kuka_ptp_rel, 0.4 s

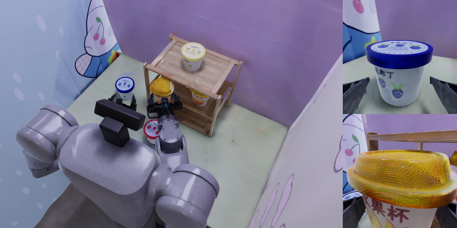R joints -97 -85 57 -106 0 13 -1, 444 101 211, 83 54 -10, 55 -84 0, 72. L joints 96 -61 -61 -80 -32 -23 42, 467 323 39, 92 37 -15, 38 -93 0, 82. Camera -184 -242 1107, 51 24 -83, 43 -90 0

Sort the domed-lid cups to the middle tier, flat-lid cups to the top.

R: PTP_REL {A1 8.58, A2 -4.41, A3 1.75, A4 9.88, A5 1.28, A6 -0.19, A7 1.10}
R: GRIP(67.9)
L: PTP_REL {A1 -5.59, A2 -1.43, A3 -0.19, A4 6.90, A5 -1.83, A6 -0.02, A7 -3.90}
L: GRIP(81.3)
